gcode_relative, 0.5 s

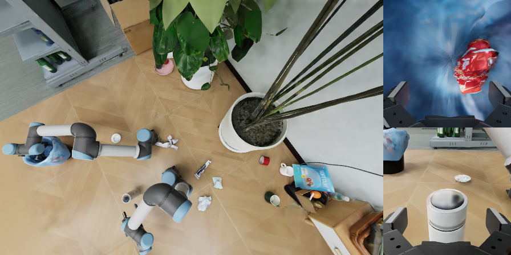R -343 -240 247, -4 97 -25, 100 5 0, 85. L -750 513 182, -3 3 -100, 53 85 1, 85. Camera 222 -190 1437, 12 19 -97, 85 -53 0

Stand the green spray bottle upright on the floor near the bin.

T1 G91 G1 X0.0 Y0.0 Z0.0 A0.0 B0.0 C0.0 S85.0
T2 G91 G1 X1.2 Y-1.1 Z81.9 A1.0 B1.7 C0.0 S84.8
